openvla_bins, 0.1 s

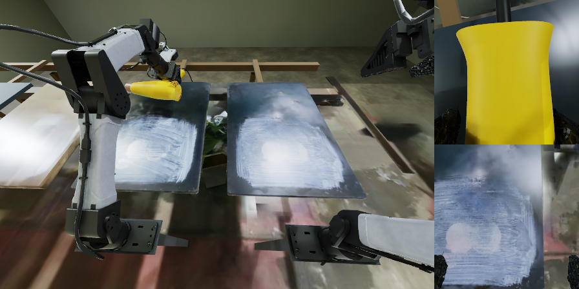R 345 -146 283, 4 10 99, 100 3 -4, 94. L -207 -304 675, 19 8 98, 95 23 -21, 69. Camera 453, -2 -58 -81

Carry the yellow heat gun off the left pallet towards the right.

128 128 128 128 128 128 255 128 128 128 128 128 128 107
